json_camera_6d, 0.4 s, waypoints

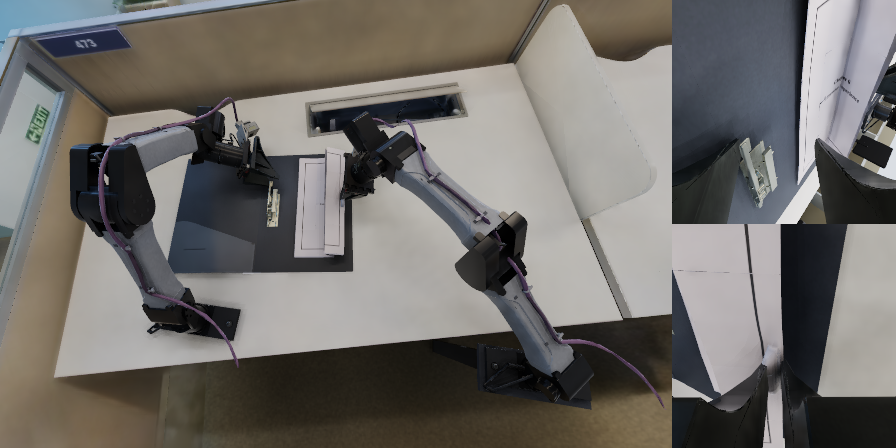R 21 -78 735, -41 12 90, 91 13 39, 9. L -184 -132 782, 84 14 52, 54 -24 -81, 55. Camera 715, -7 -33 -94
{"right": {"position": [0.021, -0.078, 0.735], "rotation": [0.071, -0.984, 0.166, 0.910, 0.132, 0.392], "gripper": 0.009}, "left": {"position": [-0.184, -0.132, 0.782], "rotation": [-0.008, -0.961, 0.276, 0.537, -0.236, -0.810], "gripper": 0.055}}

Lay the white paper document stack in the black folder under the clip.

{"right": {"position": [0.022, -0.059, 0.763], "rotation": [0.063, -0.974, 0.218, 0.922, 0.140, 0.361], "gripper": 0.000}, "left": {"position": [-0.184, -0.132, 0.782], "rotation": [-0.009, -0.961, 0.275, 0.539, -0.236, -0.809], "gripper": 0.056}}
